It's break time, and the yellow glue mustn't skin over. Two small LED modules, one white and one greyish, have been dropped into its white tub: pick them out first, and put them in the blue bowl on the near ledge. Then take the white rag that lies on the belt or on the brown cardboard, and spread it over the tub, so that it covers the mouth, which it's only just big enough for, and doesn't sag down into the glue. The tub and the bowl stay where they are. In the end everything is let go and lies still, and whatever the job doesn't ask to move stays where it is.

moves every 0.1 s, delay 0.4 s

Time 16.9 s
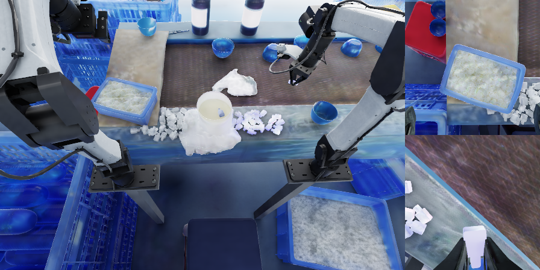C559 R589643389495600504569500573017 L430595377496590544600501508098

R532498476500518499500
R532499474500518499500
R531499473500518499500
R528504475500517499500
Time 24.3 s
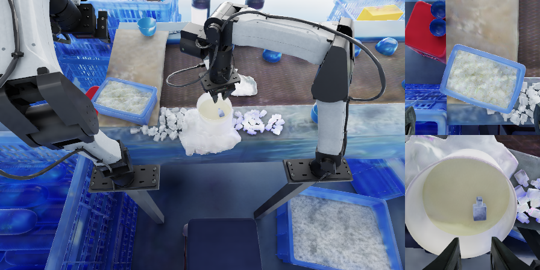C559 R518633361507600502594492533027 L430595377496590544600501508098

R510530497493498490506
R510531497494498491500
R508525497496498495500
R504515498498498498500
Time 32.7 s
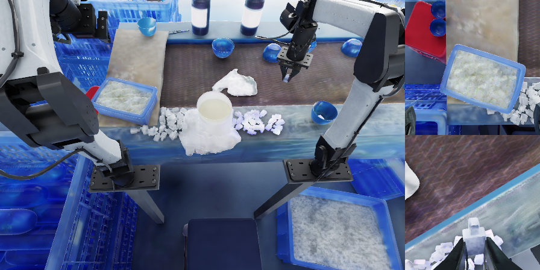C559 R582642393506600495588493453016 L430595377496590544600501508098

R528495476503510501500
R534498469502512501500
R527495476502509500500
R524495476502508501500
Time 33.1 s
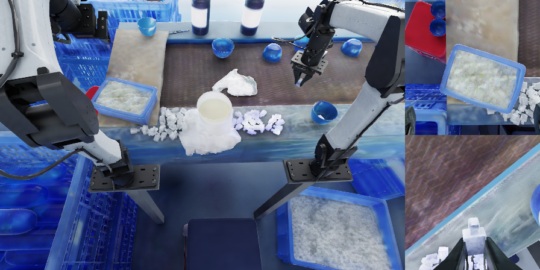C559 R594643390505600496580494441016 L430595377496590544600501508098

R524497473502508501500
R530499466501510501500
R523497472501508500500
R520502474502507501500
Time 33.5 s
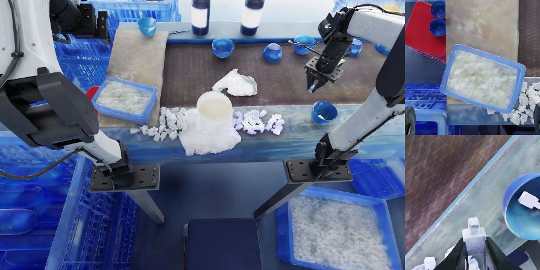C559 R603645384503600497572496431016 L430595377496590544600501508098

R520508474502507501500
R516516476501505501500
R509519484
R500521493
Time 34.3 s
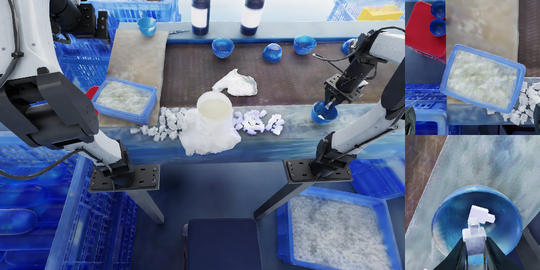C559 R618652371501600498557498418016 L430595377496590544600501508098

R498507498500499500510
R499499498501499500506
R498498495
R497498493
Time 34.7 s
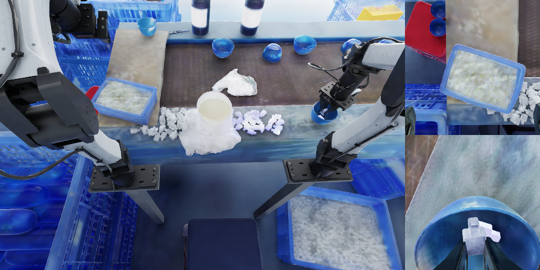C559 R618661371501600499558498418018 L430595377496590544600501508098

R497498492
R497498492
R497482493
R498467495
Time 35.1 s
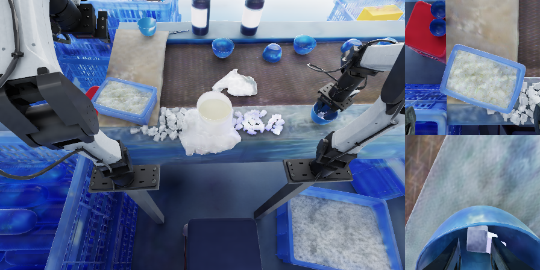C559 R619662372502600501558500418027 L430595377496590544600501508098

R499453498
R500445502
R499446498
R498450494497500501500
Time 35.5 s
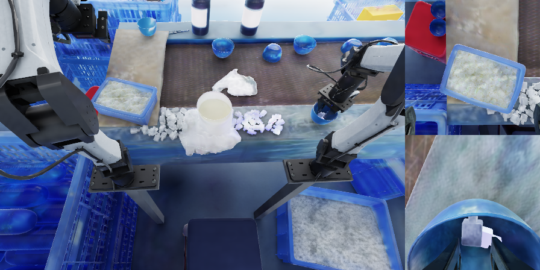C559 R618661370501600499558499419027 L430595377496590544600501508098

R497467492496500501500
R497482492496500501500
R498493493497500501500
R499494497
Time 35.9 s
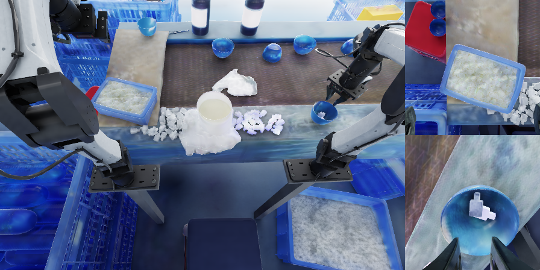C559 R619643372502600502558501419027 L430595377496590544600501508098

R500494500
R500494502
R501495503
R501496503
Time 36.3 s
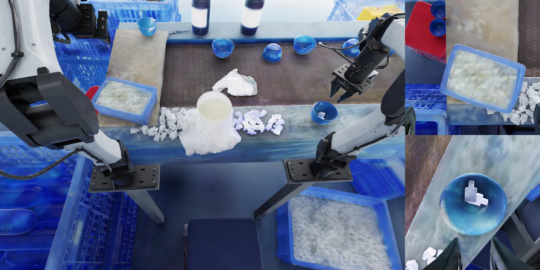C559 R618640370501600498558498419027 L430595377496590544600501508098

R501498502
hold
hold
hold
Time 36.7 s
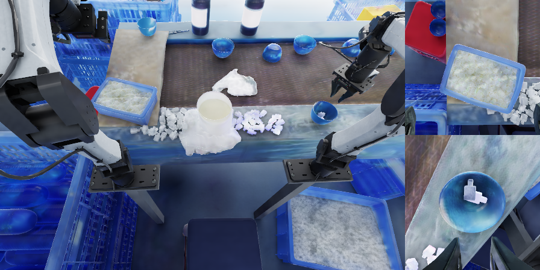C559 R618639370501600498558498419027 L430595377496590544600501508098

hold
R500499503
R498497510500501499500
R496494520501503499500
R492494531500506500500
R487496541499509501500
R481497549498512501500
R474498556499515501500
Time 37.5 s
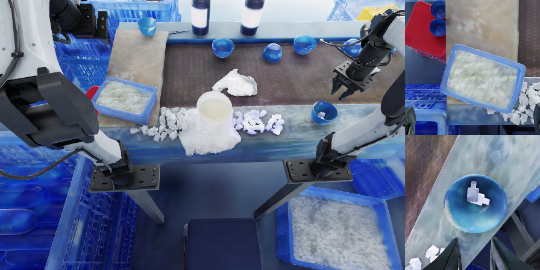C559 R618637372502600501559500419027 L430595377496590544600501508098

R466501560499517501500
R458506561499519501500
R450511561498520502500
R443517558498522502500
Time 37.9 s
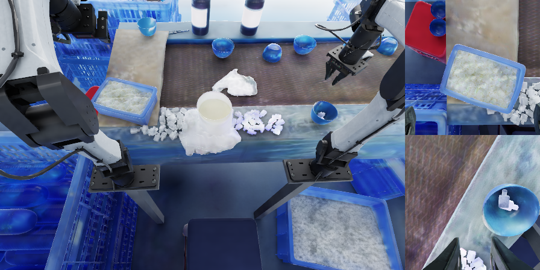C559 R612633389502600504554502416027 L430595377496590544600501508098

R437522553498522502500
R432528545497523502500
R429532537497522502500
R429536529497522502500
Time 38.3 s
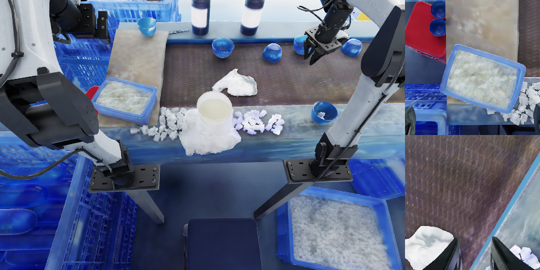C559 R598632409501600506545505411027 L430595377496590544600501508098

R432538520496521502500
R437538513496520502500
R445537507496518501500
R455535501495516500500
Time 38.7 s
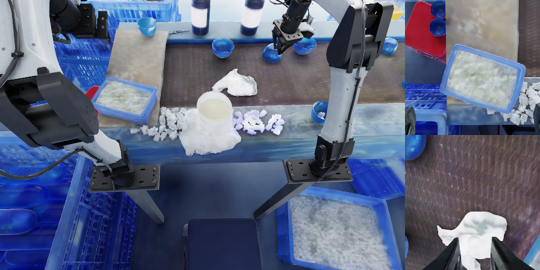C559 R574638425498600509531509405027 L430595377496590544600501508098

R467532498495513499500
R481527497495511499500
R494522496495508498500
R500518497496506498500
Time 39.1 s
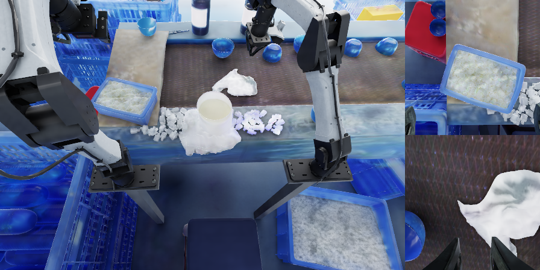C559 R552646431495599510517510402027 L430595377496590544600501508098

R502516497496504498500
R502517497496503497500
R502517498496502497500
R503517498496502497500
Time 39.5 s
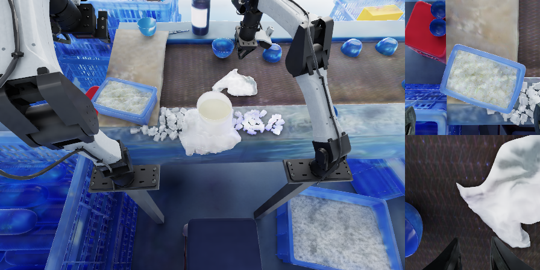C559 R544649431495599509510510401027 L430595377496590544600501508098

R504516498497502498500
R503511497497501498500
R502506498
hold
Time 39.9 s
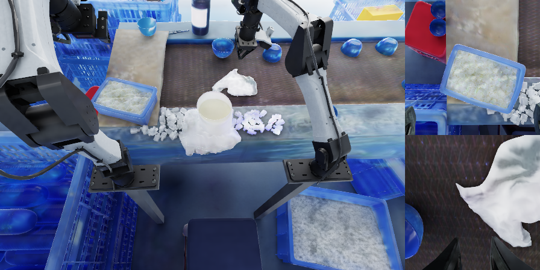C559 R544650431495600509509509401027 L430595377496590544600501508098

hold
hold
hold
R500510506501501500510
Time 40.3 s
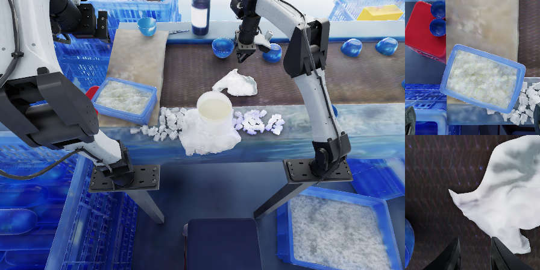C559 R545654430497600505508506400027 L430595377496590544600501508098

R499522511502502500510
R498534514502503500515
R499540515501503500510
R499539514501503500505
R500529512
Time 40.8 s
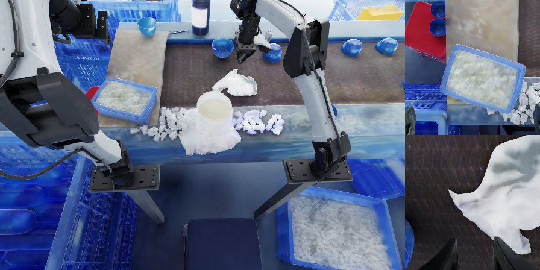C559 R545654430497600506507506400034 L430595377496590544600501508098

R500522510
R501517508501501500500
R501517506
R502518505
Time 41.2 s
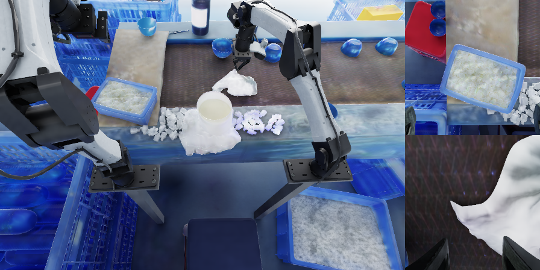C559 R544667433497600505505506400046 L430595377496590544600501508098

R501512506
R501508507501501500500
R501508507
R501511506
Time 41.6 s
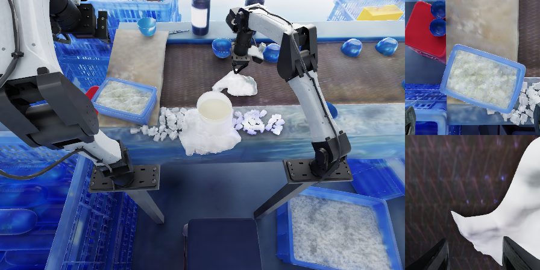C559 R543671434498600505505505400046 L430595377496590544600501508098

R502513502499501499500
R502513502
R503512502
R503512502
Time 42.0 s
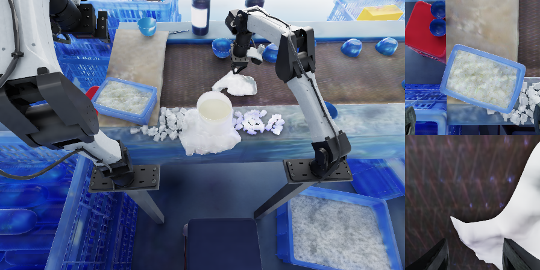C559 R543673435497600505505505400046 L430595377496590544600501508098

R503512502
R502512502
R503512502
R502512502
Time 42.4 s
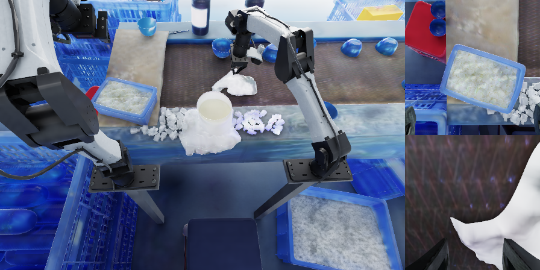C559 R543673435498600505504505400046 L430595377496590544600501508098

R503511501
R503511501
R503511500
R503511500
R503510500
R503511500
R503510500
R503510500
R503510500
R503510500
R503510500499500499492
R503511500499500499492
R503510501499500499484
R502510502500500500484
R502510502500500500484
R502511499499500499484
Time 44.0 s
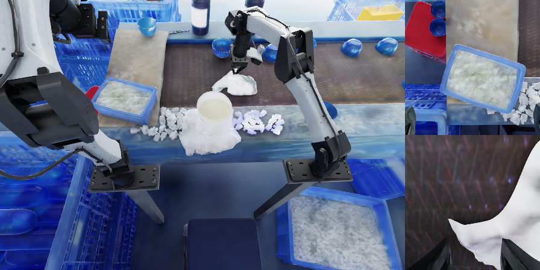C559 R543673435498600504504504400041 L430595377496590544600501508098

R502510497498499499486
R501510495498499499489
R500510494497499499492
R501510494497499499492
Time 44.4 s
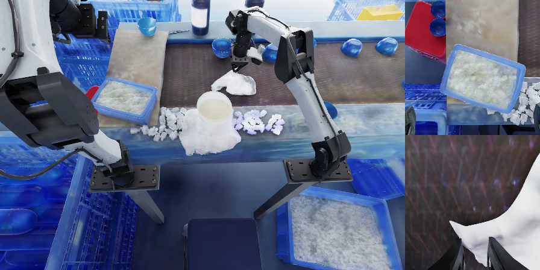C559 R543673437497600506503506400016 L430595377496590544600501508098

R501509494497499499495
R501509494497499499490
R501509494497499499490
R501509494497499499490
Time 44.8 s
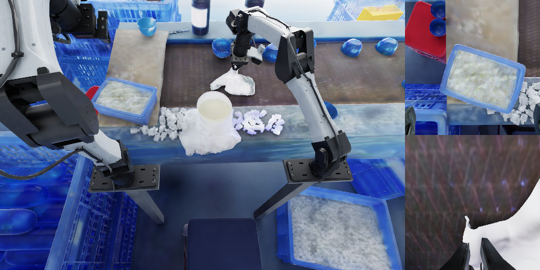C559 R543673437497600507503507400011 L430595377496590544600501508098

R501509494497499499490
R501508494497499499490
R501508494497499499490
R501508494497499499490
R501508494497499499490
R501508494497499499490
R501508494497499499490
R501508494497499499490
R501508494497499499490
R501508494497499499490
R501508494497499499490
R501508494497499499491
R501508494497499499490
R501508494497499499491
R501508494497499499491
R500508494497499499491
R501508494497499499491
R501508494497499499491
R501508494497499499491
R501508494497499499491
R501508494497499499491
R501508494497499499491
R500508494497499499491
R501508494497499499491
R501508494497499499491
R501508494497499499491
R501508494497499499491
R500508494497499499491
R501491494500499500491
R500474494502499501491
R500450493505499502491
R500427492507498503491
R500429493507498503491
R498410491511491504491
R497422493510491504491
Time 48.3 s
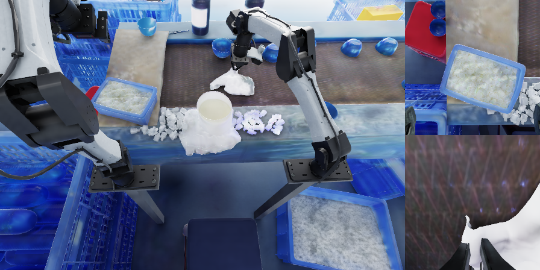C559 R543673437496600508503508400011 L430595377496590544600501508098

R497412488511486503491
R497427492510488503491
R495418484511484502491
R495428487510487503491
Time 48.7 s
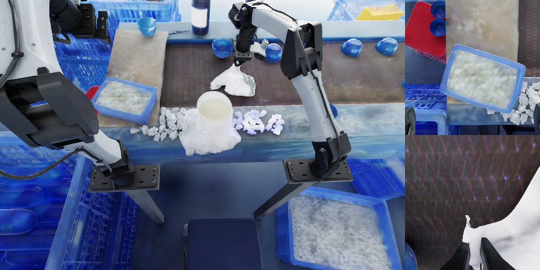C559 R545662435496599510506510401011 L430595377496590544600501508098

R494415481512483503491
R495427484510486503491
R495432482510484502491
R493437481510481502491
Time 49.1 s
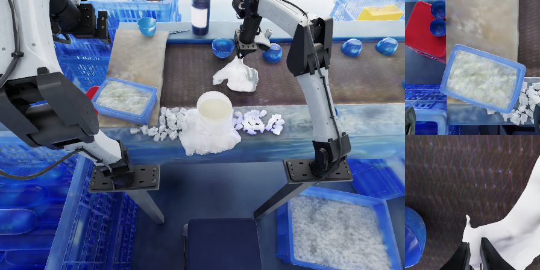C559 R545652433494599513515514402011 L430595377496590544600501508098

R493441482510476501491
R493443482510472500491
R494448483510470499491
R494451484510469498491
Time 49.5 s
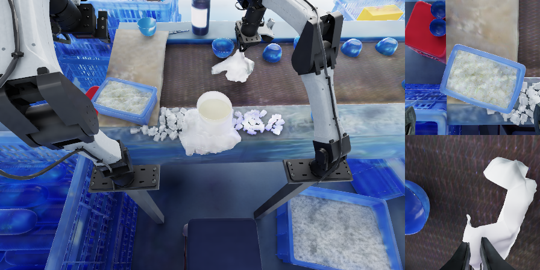C559 R544642430493598516527517405011 L430595377496590544600501508098

R493451483510468498491
R493450483510468499491
R493449483510468499491
R494449482510468499491
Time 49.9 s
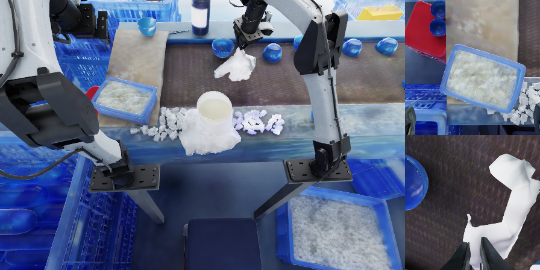C559 R542638427492598517552518416010 L430595377496590544600501508098

R493449482511468499491
R492448482511467500491
R492449482511467500491
R493452481510467499491
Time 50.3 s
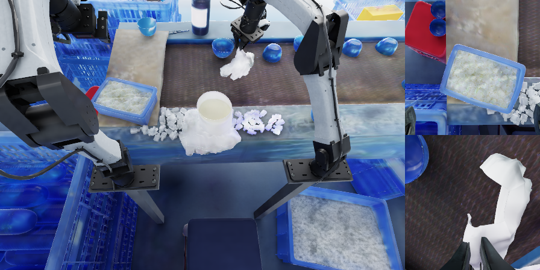C559 R541636425493599516574516435010 L430595377496590544600501508098

R493454481510468499491
R493454480510468499491
R493454480510468500491
R494453481510468500491
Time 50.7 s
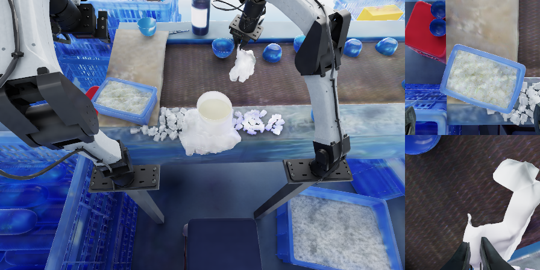C559 R539633422492598516590514459010 L430595377496590544600501508098

R494454481510468500491
R493455480510468500491
R492454479511468500491
R492454478511467501491
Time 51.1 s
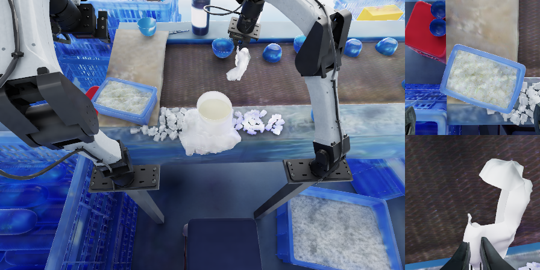C559 R537631418492599515599510487010 L430595377496590544600501508098

R493454479511467501491
R493455480511468501491
R493456480510468501491
R492458479510468501491
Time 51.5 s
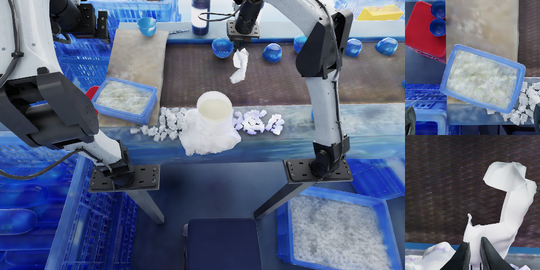C559 R534630414492599515599505516010 L430595377496590544600501508098

R492458478510468502491
R493458477510468502491
R492456478510468503491
R492456480511468503491
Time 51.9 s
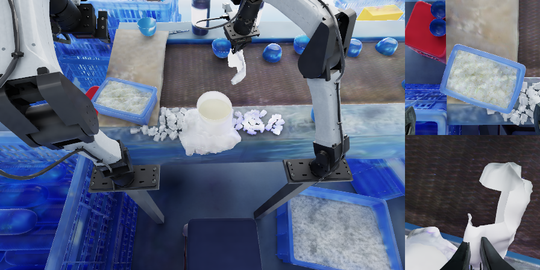C559 R532628411492599515592502540010 L430595377496590544600501508098

R492458479510468503491
R492459478510468502491
R492459479510468503491
R492459478509468502491
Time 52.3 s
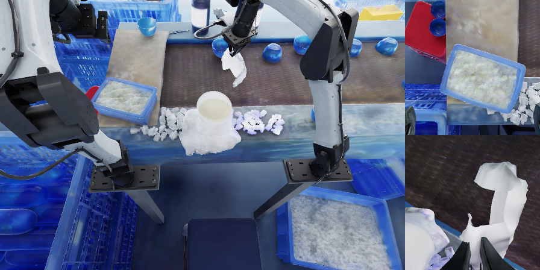C559 R530627406491599514574497567010 L430595377496590544600501508098

R494460478509469503491
R494460480508472503491
R496459481508476504491
R496459482508478505491
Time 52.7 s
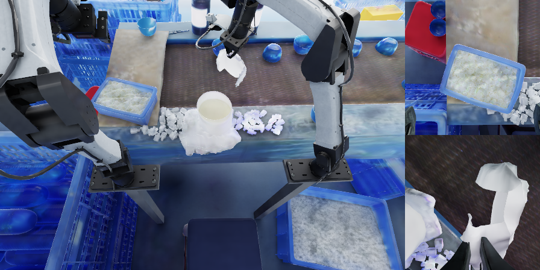C559 R528626402491599514555493583010 L430595377496590544600501508098

R495458482508478505491
R495458481508478505491
R497460483507483506491
R498460486507488507491
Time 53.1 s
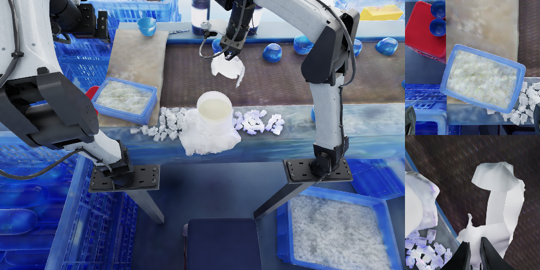C559 R525626399490599513531490595010 L430595377496590544600501508098

R500460488506493507491
R501461488506495507491
R500462489505496507491
R500462489505496508491
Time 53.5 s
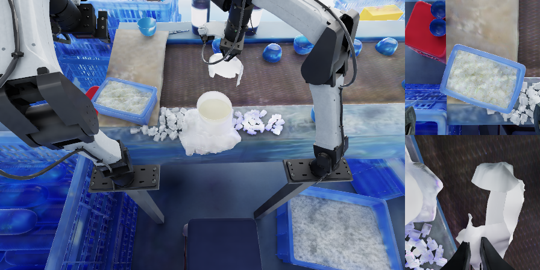C559 R524625397490599514516488598010 L430595377496590544600501508098

R499464490505497508491
R499469492504498508491
R498479495503499506491
R498492498501499503491
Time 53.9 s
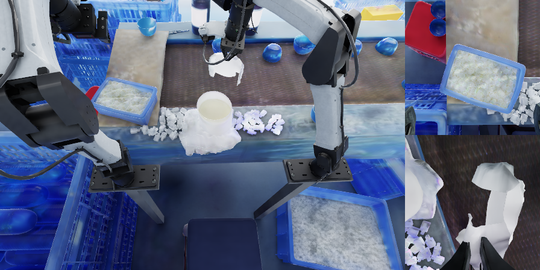C559 R525623396490598514513487598010 L430595377496590544600501508098

R497501500
R498505501
R498504501
R499504502
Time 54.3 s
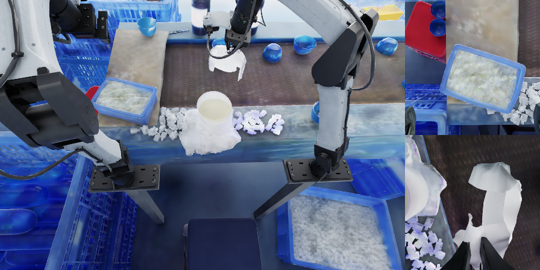C559 R525614394484597518512484598010 L430595377496590544600501508098

R499504502
R499504502
R499504502
R499504502
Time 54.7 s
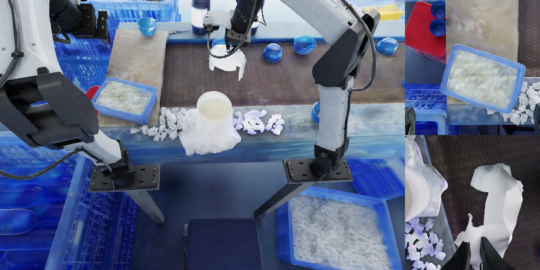C559 R525614393483597518512484598010 L430595377496590544600501508098

R499504502
R499503501
hold
hold
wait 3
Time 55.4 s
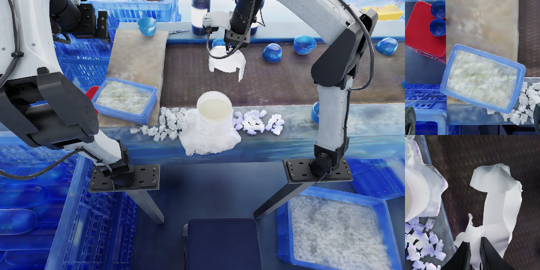C559 R525615394484597517512484598010 L430595377496590544600501508098

R496505486498496498491
R491510473497491496491
R492510473497491496491
R493509467497489495491
R494505466497488496491
R495504465497488496491
R495500462501492495491
